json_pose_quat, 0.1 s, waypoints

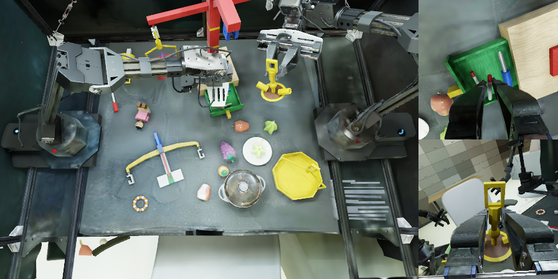R 50 -156 331, -86 50 11, 45 83 -33, 15. L 135 -42 70, 13 2 -99, 99 -2 13, 5. Camera -257 -3 828, 29 0 -96, -2 -100 0
{"right": {"position": [0.050, -0.156, 0.331], "rotation": [0.740, -0.283, -0.606, -0.070], "gripper": 0.015}, "left": {"position": [0.135, -0.042, 0.070], "rotation": [0.039, 0.711, 0.700, 0.051], "gripper": 0.005}}

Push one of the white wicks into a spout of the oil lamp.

{"right": {"position": [0.050, -0.155, 0.332], "rotation": [0.740, -0.286, -0.605, -0.071], "gripper": 0.000}, "left": {"position": [0.130, -0.057, 0.117], "rotation": [0.114, 0.749, 0.647, 0.088], "gripper": 0.000}}
